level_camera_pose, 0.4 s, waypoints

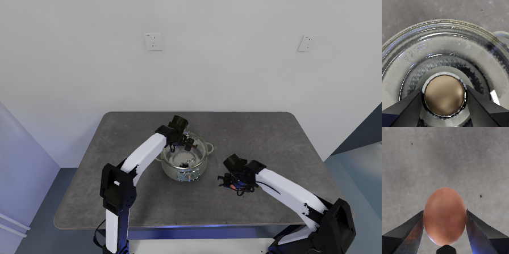R 213 770 386, 3 96 29, 97 3 -23, 42. L -18 703 572, 25 83 50, 89 0 -45, 45. Camera 884, 2 72 70, 100 -2 0
R553693347503596529597503477042 L496676393525583550589500455045

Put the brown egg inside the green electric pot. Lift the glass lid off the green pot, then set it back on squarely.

R542683356496593536600505499031 L493663394526579555590500457030
